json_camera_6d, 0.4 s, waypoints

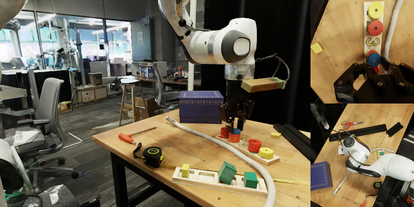R 272 85 689, 3 97 24, -91 13 -39, 36. Camera 316, -4 -97 -24
{"arm": {"position": [0.272, 0.085, 0.689], "rotation": [0.408, 0.203, -0.890, -0.912, 0.125, -0.390], "gripper": 0.036}}

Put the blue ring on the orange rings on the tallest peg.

{"arm": {"position": [0.275, 0.084, 0.691], "rotation": [0.416, 0.202, -0.886, -0.909, 0.127, -0.398], "gripper": 0.062}}
